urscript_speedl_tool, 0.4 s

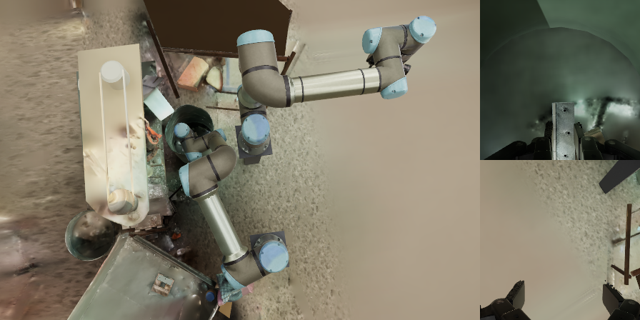R 545 1229 548, 0 100 0, -88 0 47, 88. L -279 1918 437, 2 100 7, -100 2 9, 25. Camera 2060, 0 99 16, 100 0 0

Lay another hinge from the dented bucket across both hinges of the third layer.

speedl(in_tool([0.000, 0.000, 0.000, 0.00, 0.00, 0.00]), a=5) # right
rq_move(0) # right
speedl(in_tool([-0.003, -0.002, -0.078, 0.01, -0.04, 0.00]), a=5) # left
rq_move(254) # left
